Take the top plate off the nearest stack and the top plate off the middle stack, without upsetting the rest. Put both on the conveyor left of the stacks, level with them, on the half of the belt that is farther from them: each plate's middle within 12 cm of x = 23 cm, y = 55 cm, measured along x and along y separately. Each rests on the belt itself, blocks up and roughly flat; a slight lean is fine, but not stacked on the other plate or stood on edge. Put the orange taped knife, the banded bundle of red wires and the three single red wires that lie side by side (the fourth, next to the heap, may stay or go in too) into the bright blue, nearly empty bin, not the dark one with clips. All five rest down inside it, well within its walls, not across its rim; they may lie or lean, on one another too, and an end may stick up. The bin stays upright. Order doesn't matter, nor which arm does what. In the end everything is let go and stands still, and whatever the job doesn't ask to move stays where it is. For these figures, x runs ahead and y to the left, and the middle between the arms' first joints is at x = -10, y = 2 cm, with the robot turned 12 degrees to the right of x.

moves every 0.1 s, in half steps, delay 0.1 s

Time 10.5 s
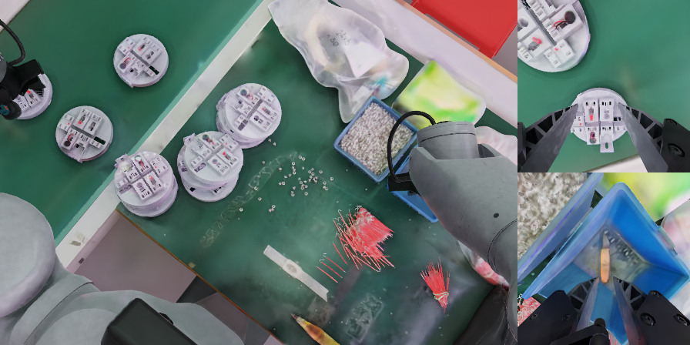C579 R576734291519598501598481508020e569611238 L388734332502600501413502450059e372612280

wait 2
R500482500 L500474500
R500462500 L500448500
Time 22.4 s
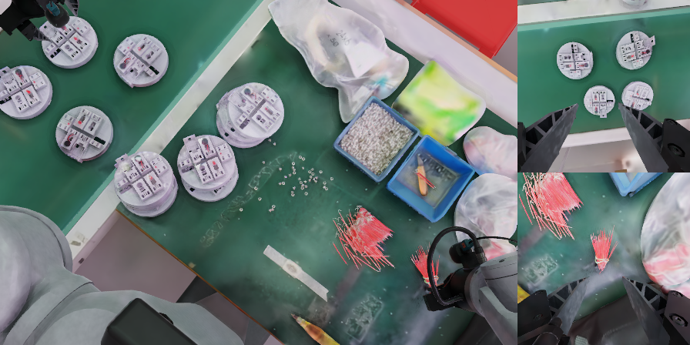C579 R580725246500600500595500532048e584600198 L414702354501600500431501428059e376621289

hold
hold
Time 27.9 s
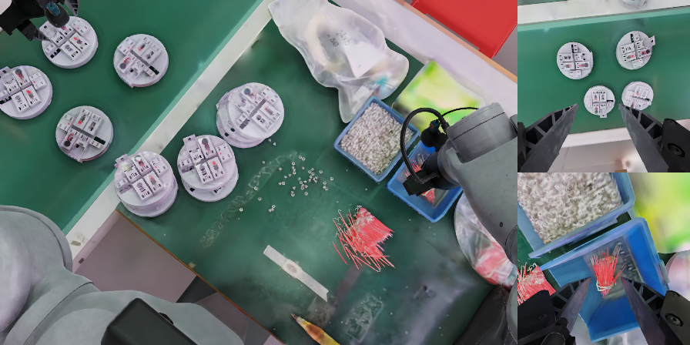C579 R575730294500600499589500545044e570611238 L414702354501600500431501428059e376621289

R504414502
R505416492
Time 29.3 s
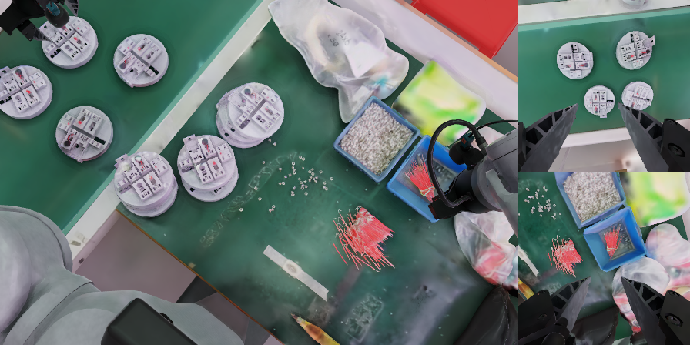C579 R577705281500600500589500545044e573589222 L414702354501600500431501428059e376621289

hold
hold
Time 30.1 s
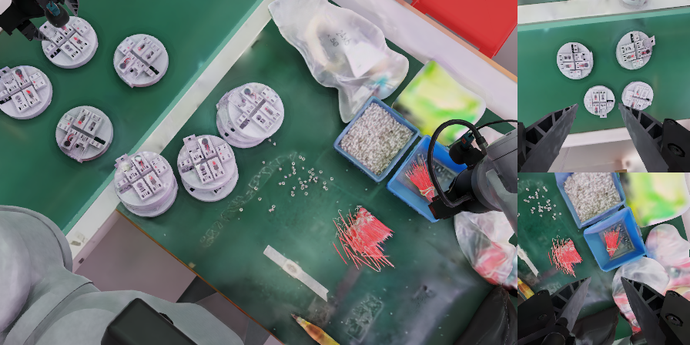C579 R577705281500600500589500545044e573589222 L414702354501600500431501428059e376621289

done
